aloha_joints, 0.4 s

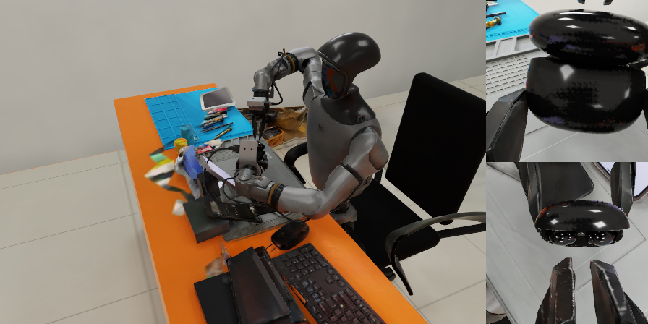R joints 74 -82 -82 -44 71 38 48, 162 -180 122, 29 50 -81, 82 -56 -5, 10. L joints -60 16 -61 23 -47 4 -66, 188 -141 75, -51 -85 -15, -86 51 7, 58. Camera 552 701 723, -29 -75 -59, -93 36 0
[-1.048, 0.287, -1.072, 0.395, -0.824, 0.068, -1.144, 0.71, 1.298, -1.431, -1.431, -0.760, 1.238, 0.666, 0.829, 0.12]

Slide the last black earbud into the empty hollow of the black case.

[-1.048, 0.287, -1.072, 0.395, -0.824, 0.068, -1.144, 0.59, 1.300, -1.426, -1.437, -0.761, 1.226, 0.678, 0.836, 0.11]
